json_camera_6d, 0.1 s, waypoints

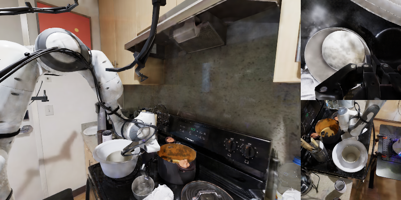R -18 409 643, -1 100 6, 35 -5 93, 4. Camera 518, 0 -99 -12
{"arm": {"position": [-0.018, 0.409, 0.643], "rotation": [-0.936, -0.031, 0.352, 0.353, -0.053, 0.934], "gripper": 0.004}}

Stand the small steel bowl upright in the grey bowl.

{"arm": {"position": [-0.026, 0.357, 0.637], "rotation": [-0.938, -0.036, 0.344, 0.346, -0.041, 0.937], "gripper": 0.000}}
